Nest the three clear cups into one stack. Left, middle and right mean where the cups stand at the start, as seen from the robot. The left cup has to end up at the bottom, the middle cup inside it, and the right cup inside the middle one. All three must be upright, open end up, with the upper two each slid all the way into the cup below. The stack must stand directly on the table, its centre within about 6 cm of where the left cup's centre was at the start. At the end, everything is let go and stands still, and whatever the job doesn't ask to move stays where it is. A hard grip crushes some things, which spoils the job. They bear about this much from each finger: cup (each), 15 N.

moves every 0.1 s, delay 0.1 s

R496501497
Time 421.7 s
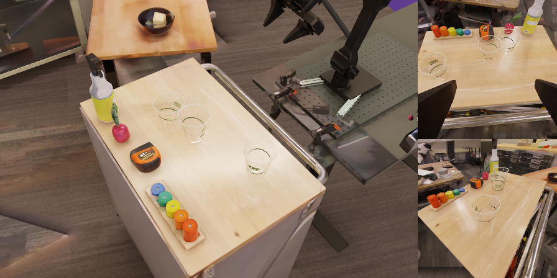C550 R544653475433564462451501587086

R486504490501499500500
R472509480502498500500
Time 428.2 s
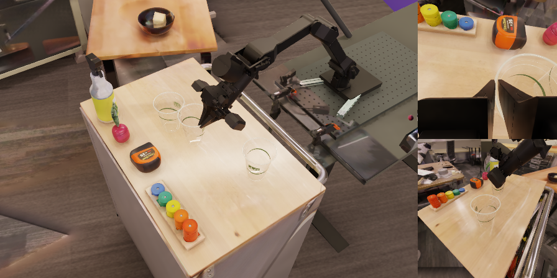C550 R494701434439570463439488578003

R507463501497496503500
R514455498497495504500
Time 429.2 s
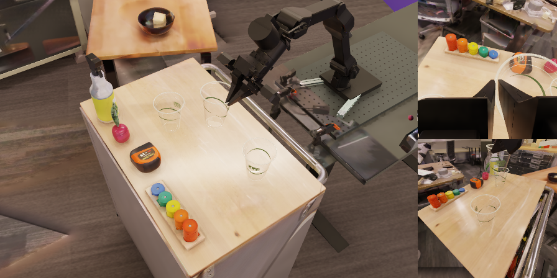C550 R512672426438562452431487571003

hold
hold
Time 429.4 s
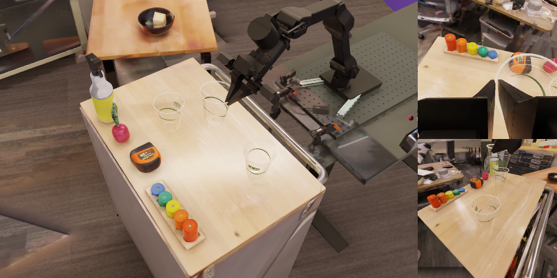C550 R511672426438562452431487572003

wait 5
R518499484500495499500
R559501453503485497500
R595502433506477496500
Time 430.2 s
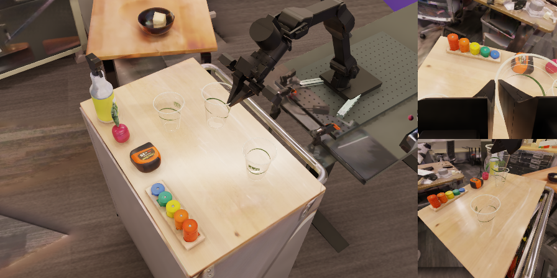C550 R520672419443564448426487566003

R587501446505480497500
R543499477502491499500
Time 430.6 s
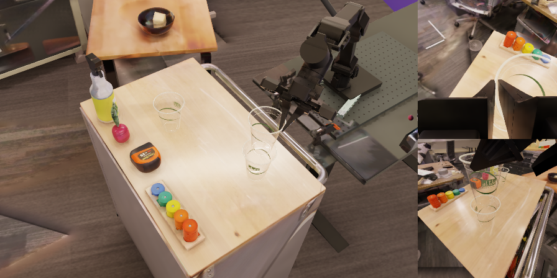C550 R542672405455568442415487551003

hold
hold
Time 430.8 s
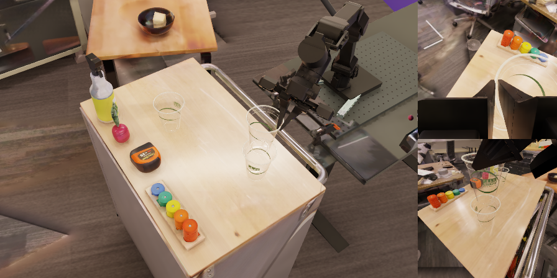C550 R542672405455568442415487551003

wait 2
R500506499
R500512499
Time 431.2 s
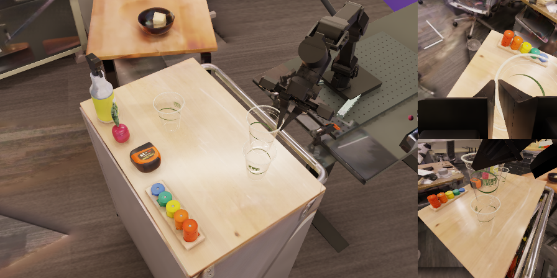C550 R542673405455568442415487551003

R499513499501500500500
R499514499
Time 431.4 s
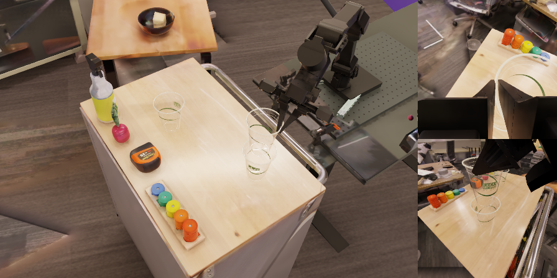C550 R542676404455568442415487551003

R498514500
R499516499
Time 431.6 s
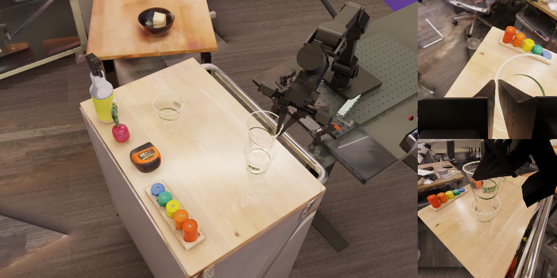C550 R542679404455568442415487551003

R499514499
R500514500501500500500
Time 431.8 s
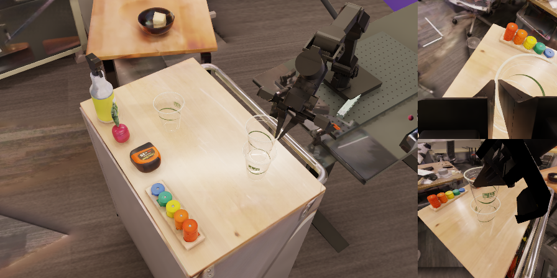C550 R542682404455568442415487551003

R499515500
R499515499
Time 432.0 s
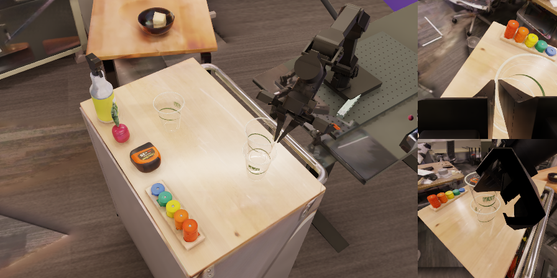C550 R542685404455569443415487551003

R499513499
R500508500
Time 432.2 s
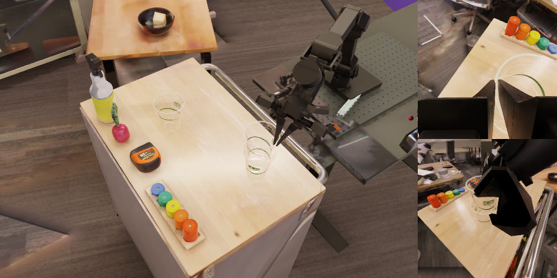C550 R542688404455569443415487551003

R500507500
R499508500501500499500
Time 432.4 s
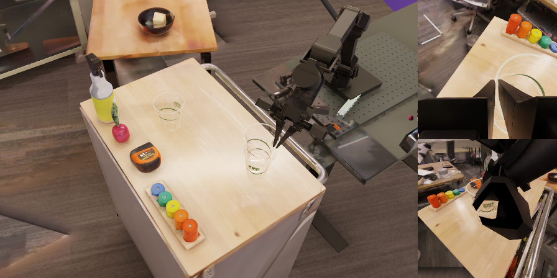C550 R542689404455569443415487551003

R498510500
R499510499
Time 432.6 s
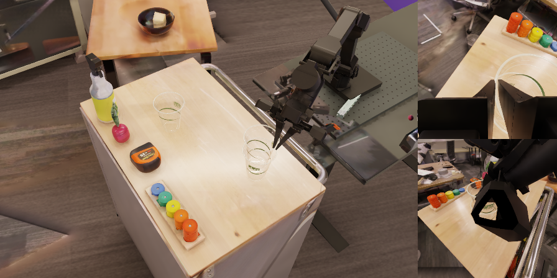C550 R542691404455570444415487551003

R500508500
R500507500
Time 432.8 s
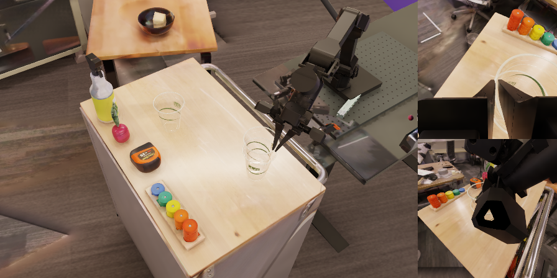C550 R542692404455570444415487551003

R499506500
R499505500
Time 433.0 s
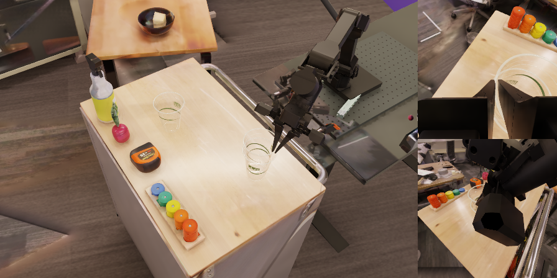C550 R542694404455570444415487551003

R500505499
R500505500
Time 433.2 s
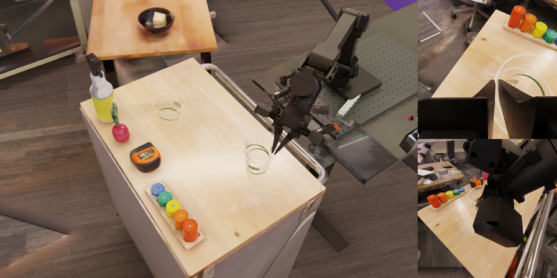C550 R542695404455570444415487551003

R500504500
R499505501
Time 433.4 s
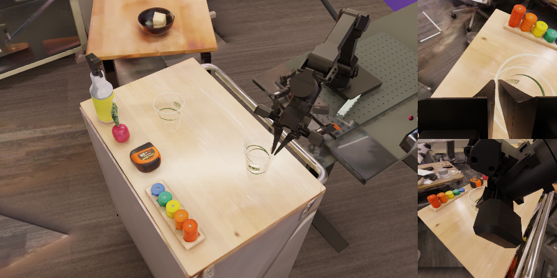C550 R542696404455570444415487551003

R500504500
R499503500
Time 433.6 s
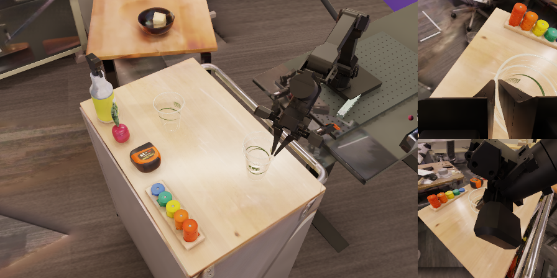C550 R542697404455570444415487551003

R499503500
R500504500
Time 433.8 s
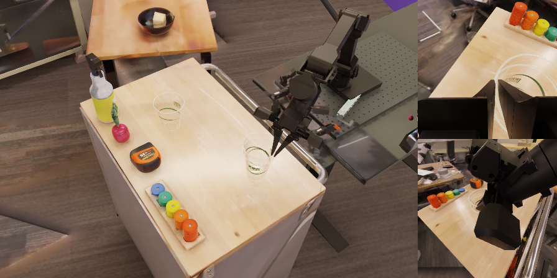C550 R542697404455570444415487551003

R500505500
R500504500
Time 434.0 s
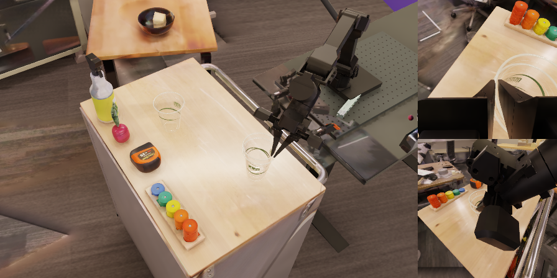C550 R542698404455570444415487551003

R499504500
R500504500
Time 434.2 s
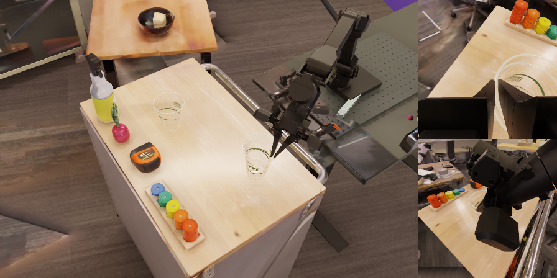C550 R542699404455570444415487551003

hold
hold
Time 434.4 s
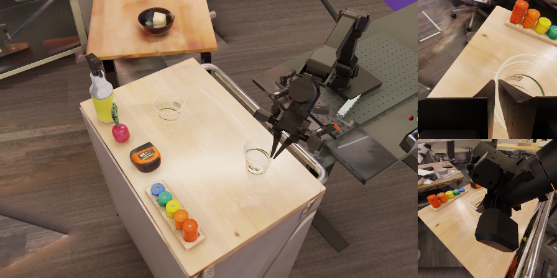C550 R542699403455569443415487551003

hold
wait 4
R500501500501500500524
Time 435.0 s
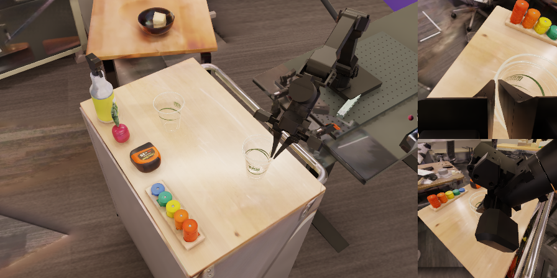C550 R542699403455569443415487551003

R500500500501500500524
R500499500500500500513
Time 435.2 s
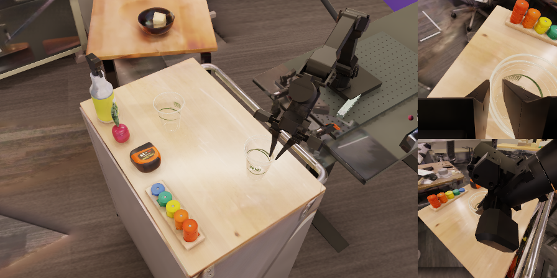C550 R542699404456570444415487551029

hold
hold
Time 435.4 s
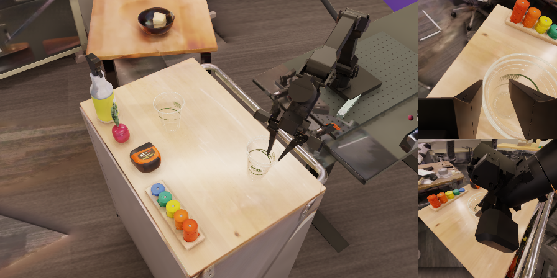C550 R542699403456570444415487551025

hold
hold
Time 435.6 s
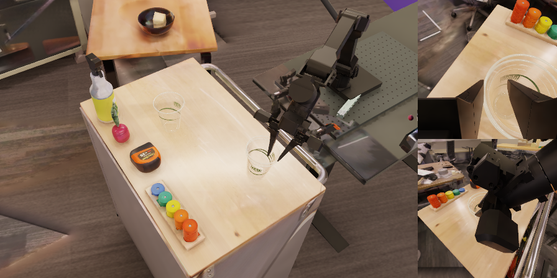C550 R542699404456570444415487551025

hold
R501495500
R500492501
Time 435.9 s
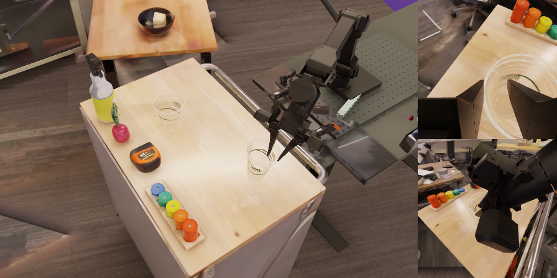C550 R542699404456570444415487551025

R502483507
R504475513
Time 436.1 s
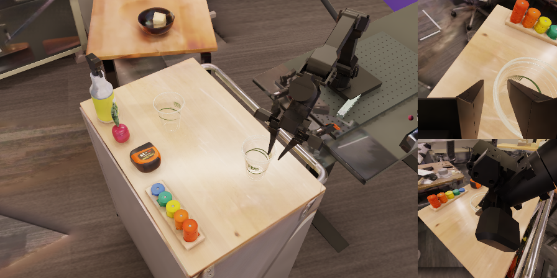C550 R542697404456570444415487551025

R502475517
R500480518
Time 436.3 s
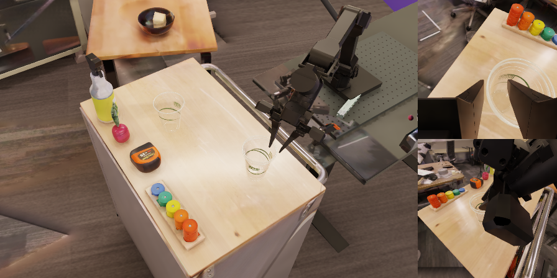C550 R543691408455570444415486551025

R499489512
R500497504
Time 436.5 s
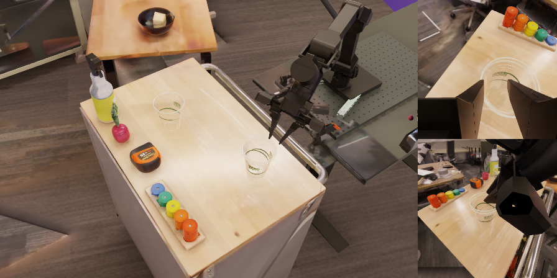C550 R542688411455570444415486551025

hold
hold
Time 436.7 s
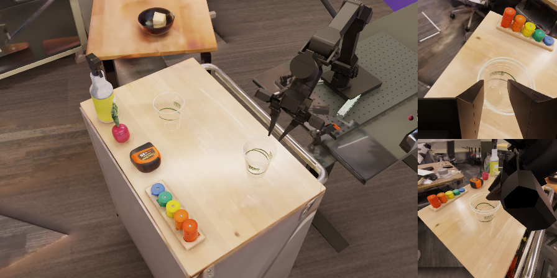C550 R542688411455570444415486551025

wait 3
R485501503499503500500
R445503514497511501500
R397506534495521503500
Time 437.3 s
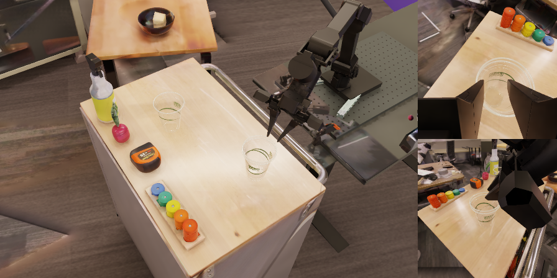C550 R534689412453569445418487555025

R366509559494527505500
R365514580494529506500
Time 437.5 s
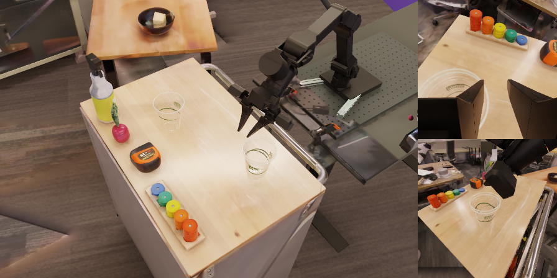C550 R508691423441565453430487570025

R388515583495525505500
R430510560497516504500
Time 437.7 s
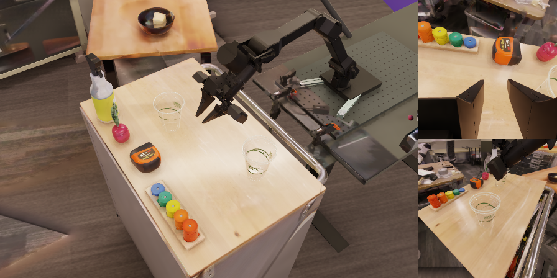C550 R483695442430561463446487583025

R472504525498506501500
R495499504
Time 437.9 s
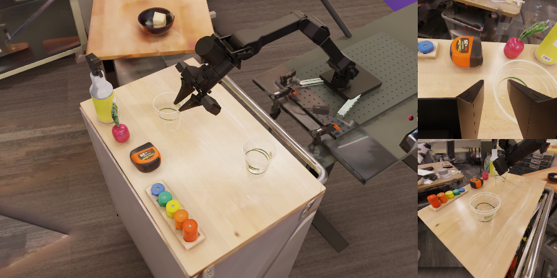C550 R476697449427560467451488586025

R501497498
hold
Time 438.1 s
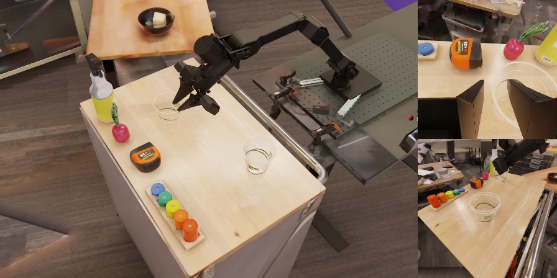C550 R476696447428560466450488586025

hold
hold
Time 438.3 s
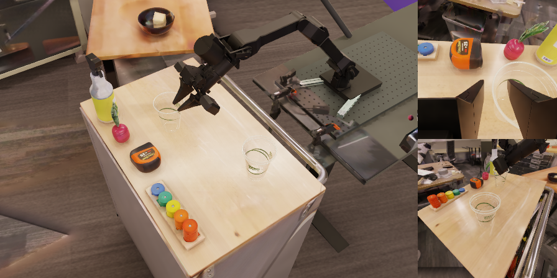C550 R476696448428560466450488586025

hold
R499502499
R498505498
R497506498
R498506500
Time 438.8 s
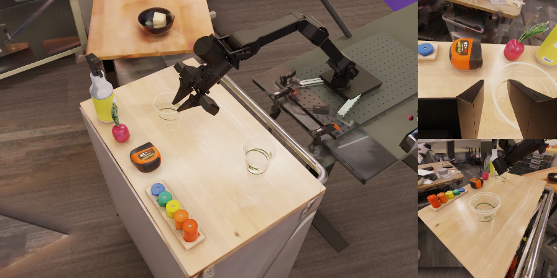C550 R476698447428560466450489586025

R498504500
R498505499
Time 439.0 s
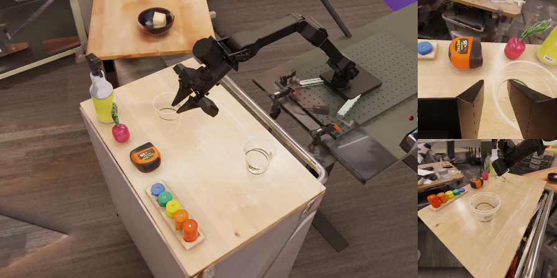C550 R475698447428560466450489586025

R498505499
R498505499
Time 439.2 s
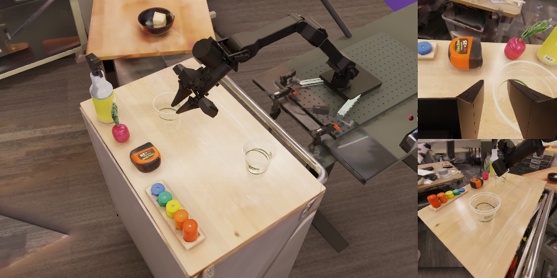C550 R475699447428560466450489586025

R498503499
R498504499
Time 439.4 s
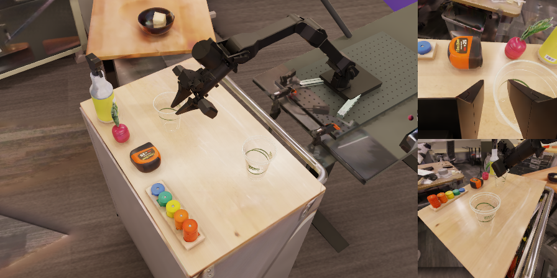C550 R475700447428560466450489586025

R498504499
R498503500
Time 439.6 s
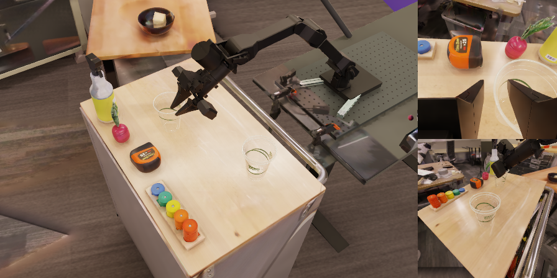C550 R474701447428560466450489586025

R498505500
R497504500
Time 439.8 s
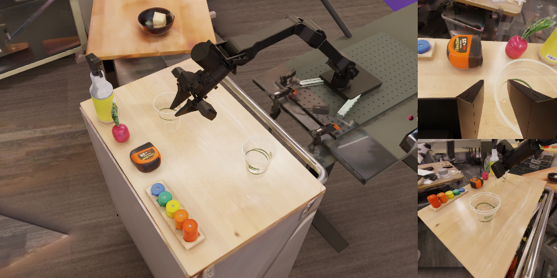C550 R474701447428560466450489586025

R498504500
R498504499
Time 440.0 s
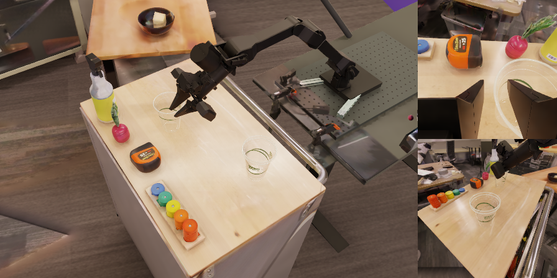C550 R474702447428560466450489586025

R498503499
R499502499
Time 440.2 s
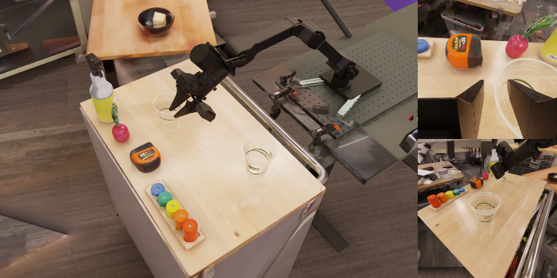C550 R473702446428560466450489586025

hold
hold
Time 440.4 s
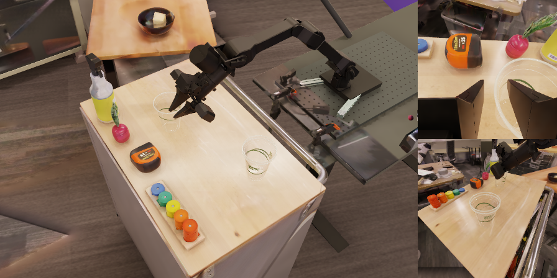C550 R473703446428560466450489586025

hold
hold
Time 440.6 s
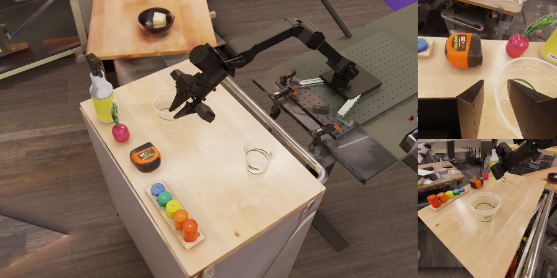C550 R473703446428560466450489586025

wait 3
R500500500500500501481
R500500500500500501481
